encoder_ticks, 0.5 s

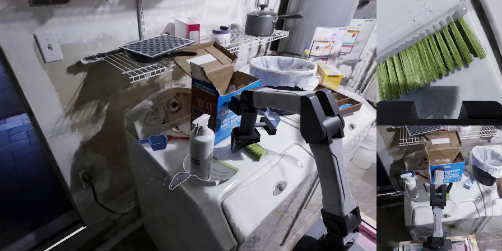R joints -8 123 104 -72 1 112, 431 -24 27, -1 -2 -100, -87 50 0, 17. Camera 17 535 610, 65 -50 -57, -61 -79 1
1955,3450,3236,1233,2059,3318,17

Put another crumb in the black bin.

1946,3445,3195,1272,2061,3308,17
